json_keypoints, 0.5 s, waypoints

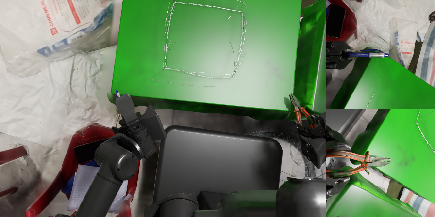R 242 -264 45, 52 18 -84, 39 -92 5, 53. L 268 384 101, 41 31 -86, 42 -90 -12, 8. Camera 228 262 1165, 6 0 -100, 0 -100 0
{"right": {"points": [179.2, -285.4, 144.9, 227.5, -230.4, 43.0, 255.9, -298.1, 46.4]}, "left": {"points": [219.3, 347.2, 203.7, 274.4, 371.6, 99.0, 262.5, 396.9, 102.4]}}

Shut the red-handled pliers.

{"right": {"points": [178.9, -285.4, 144.6, 234.9, -248.9, 43.6, 247.7, -279.4, 45.1]}, "left": {"points": [262.6, 220.8, 226.9, 339.4, 229.6, 134.6, 340.6, 248.9, 139.6]}}
